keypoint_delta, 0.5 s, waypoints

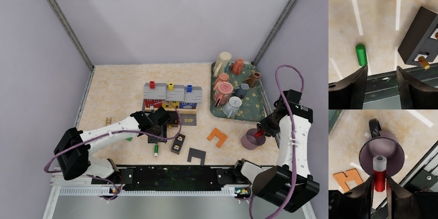R 427 713 282, 28 94 18, 49 2 -87, 17. L -43 787 265, 22 96 18, 97 -22 -3, 42. Camera 863, -3 87 50, 100 3 0

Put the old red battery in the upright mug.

R498498497513501481496500512 L489509492491508486480501489
